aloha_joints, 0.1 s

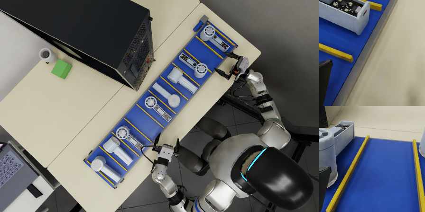R joints 7 -31 -26 13 31 -7 42, 295 -306 76, 97 23 -9, 24 -97 2, 82. L joints 4 48 4 -24 -24 23 -57, 227 123 68, 39 -78 -49, -90 -44 -1, 82. Camera 329 79 867, 4 -4 -100, -73 -69 0
[0.077, 0.841, 0.065, -0.424, -0.427, 0.399, -1.002, 1.00, 0.118, -0.537, -0.461, 0.227, 0.546, -0.126, 0.742, 1.00]

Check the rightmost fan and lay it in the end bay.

[0.077, 0.841, 0.065, -0.424, -0.427, 0.399, -1.002, 1.00, 0.000, -0.518, -0.548, 0.444, 0.544, -0.214, 0.652, 1.00]
